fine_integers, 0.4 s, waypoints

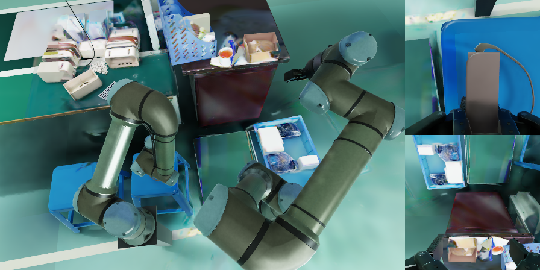R 378 -371 414, 47 0 -88, -1 100 -1, 88. L 360 225 -243, -1 1 -100, 8 100 1, 32. Camera -151 20 1089, 45 -3 -89, -11 -99 -2
37772,-37104,41410,-145,26510,-73,8759,36001,22517,-24331,-1196,-31328,-97,3204

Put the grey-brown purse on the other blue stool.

37773,-37105,41415,-145,26509,-74,8760,40762,23141,-10082,-506,-31379,0,3
